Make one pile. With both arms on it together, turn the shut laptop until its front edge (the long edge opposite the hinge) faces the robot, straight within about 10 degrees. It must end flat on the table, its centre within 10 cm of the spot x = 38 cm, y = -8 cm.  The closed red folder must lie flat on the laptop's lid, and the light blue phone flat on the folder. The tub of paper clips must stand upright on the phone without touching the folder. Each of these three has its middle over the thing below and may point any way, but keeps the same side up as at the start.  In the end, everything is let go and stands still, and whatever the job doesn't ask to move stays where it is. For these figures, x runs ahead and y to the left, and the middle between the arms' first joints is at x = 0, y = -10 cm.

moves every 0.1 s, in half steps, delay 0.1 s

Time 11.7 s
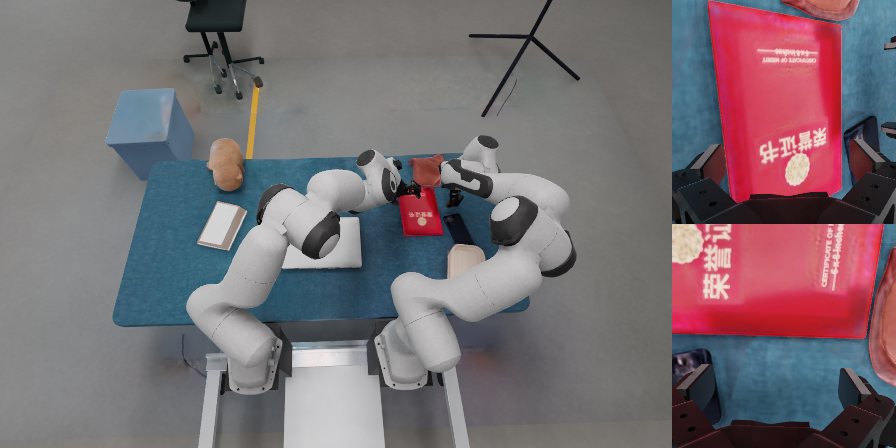C563 R612802435488599499494500600085e611680333 L573795427557582502582443502085e477686347

R496496499 L496500499
R498496501 L496500499
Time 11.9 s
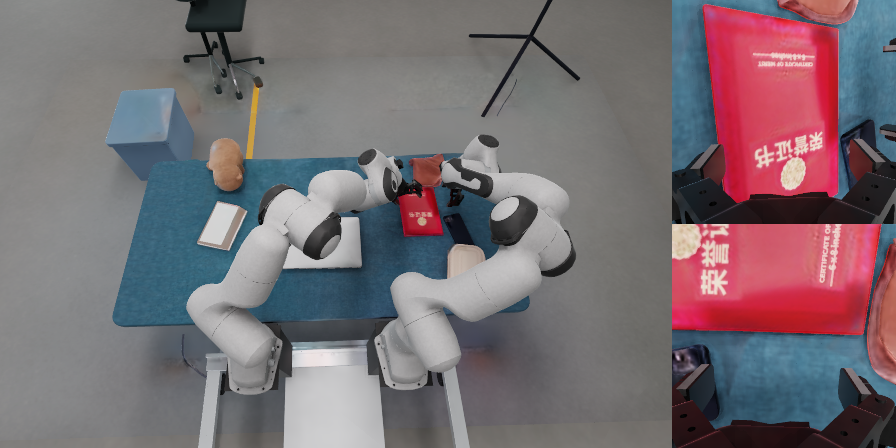C563 R612802435488599499494500600085e611680333 L574795428557582502582443503085e478686347

R500496500
hold
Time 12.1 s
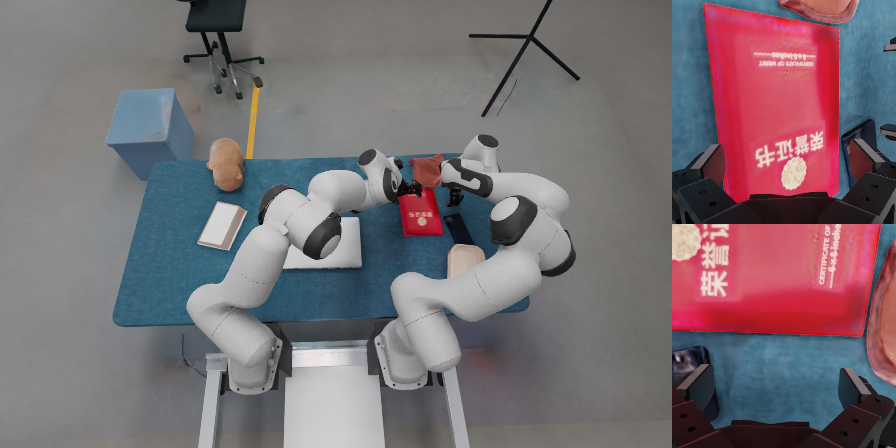C563 R612802435488599499494500600085e611680333 L574795428557582502582443503085e478686347

hold
hold
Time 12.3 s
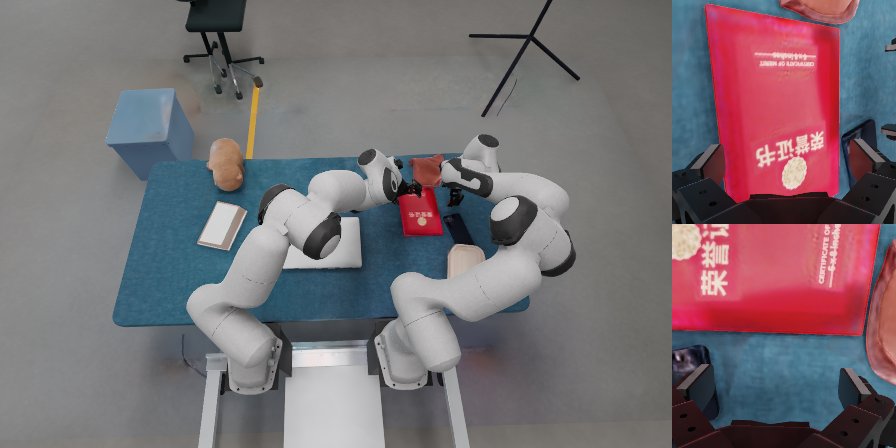C563 R612802435488599499494500600085e611680333 L573795428557582502582443503085e478686347

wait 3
R497528505 L504524505
R497558509 L506550511
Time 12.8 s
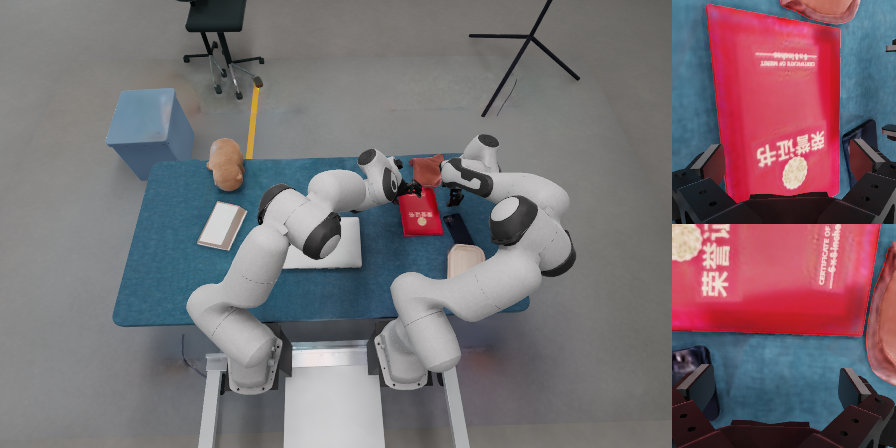C563 R612802435487599499494500600085e611681334 L573795428557582502582443503085e478687348

R499568511 L506560511
R501554510 L507548508
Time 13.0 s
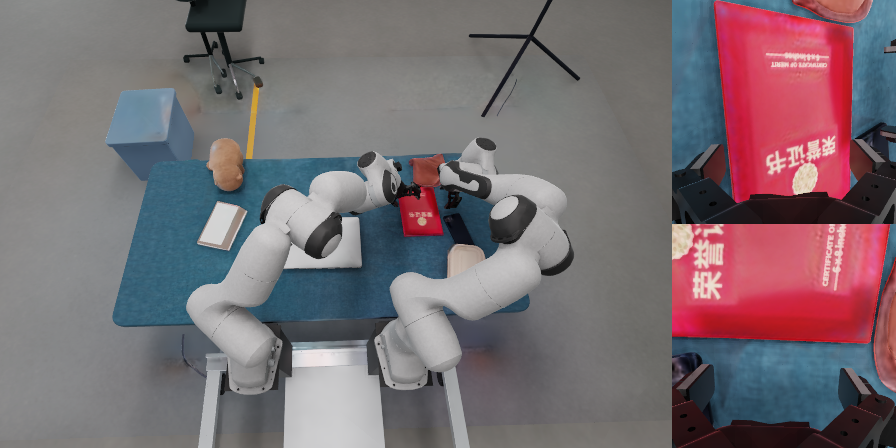C563 R611809435487599499494501600085e612683336 L573801428556583502583444503085e479690349

R504522505 L508520504
R499514504 L507512502
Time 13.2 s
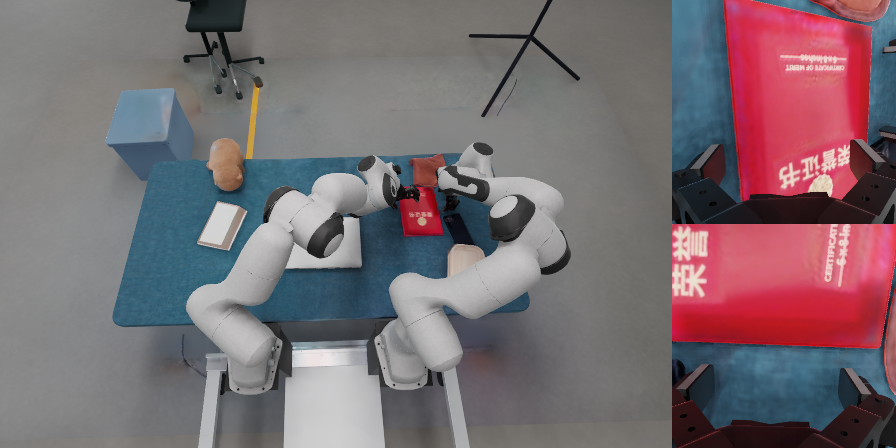C563 R611813436487599499494500600085e613686337 L573806429556583502582444503085e479693351

R497514503 L509512501
R497514503 L509512503
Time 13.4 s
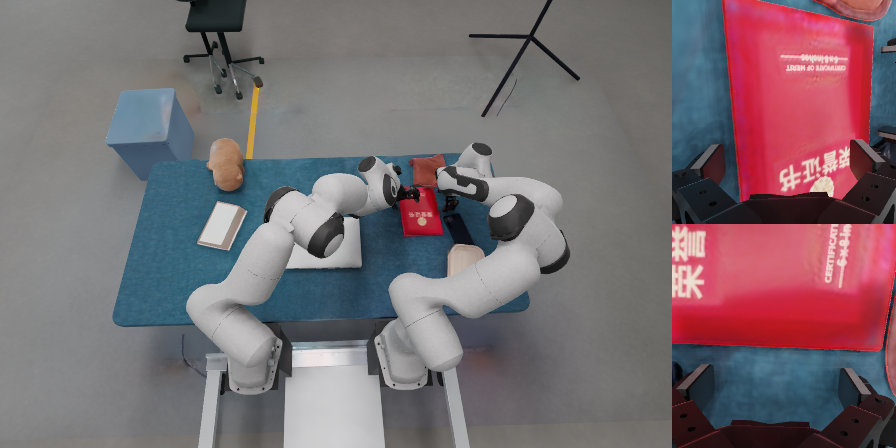C563 R611814436487599499494501600085e613687338 L574807429557582502582443503085e480694351

R493508504 L512506504
R491506503 L512504504
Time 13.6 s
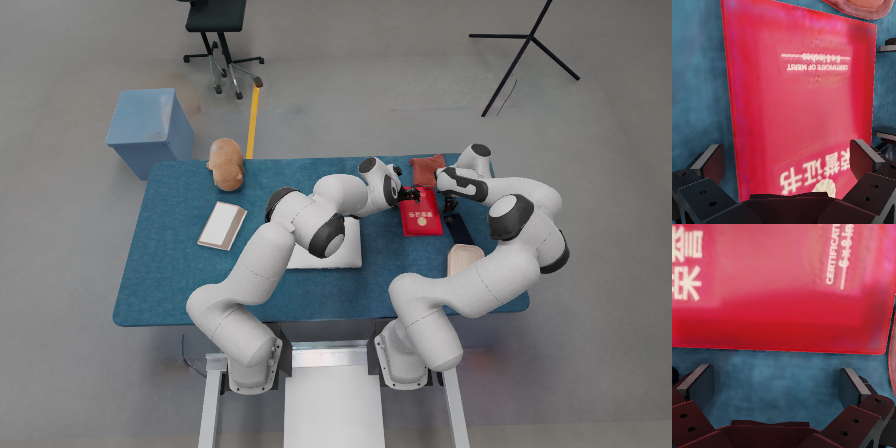C563 R610815436487599499494500600085e614687338 L575808429557582502582443503085e480695351

R486504502 L515502501
R485504501 L515502501
